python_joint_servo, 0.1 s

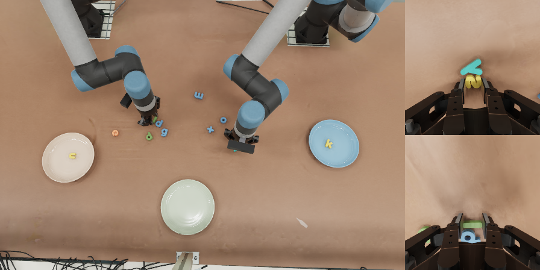R joints -156 -60 107 -137 -90 139, 471 -170 22, -1 0 -100, -91 42 0, 28. L joints -223 -55 96 -131 -90 -32, 559 185 22, 0 0 -100, -20 -98 0, 23. Camera 873 43 1032, -31 0 -95, -3 100 1
right.servo_j([-2.720, -1.055, 1.876, -2.387, -1.570, 2.425])
right.gripper.move(0.028)
left.servo_j([-3.894, -0.953, 1.670, -2.284, -1.571, -0.557])
left.gripper.move(0.023)

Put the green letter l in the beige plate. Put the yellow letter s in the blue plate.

right.servo_j([-2.725, -1.088, 1.864, -2.342, -1.570, 2.418])
right.gripper.move(0.000)
left.servo_j([-3.892, -0.983, 1.663, -2.247, -1.571, -0.552])
left.gripper.move(0.000)
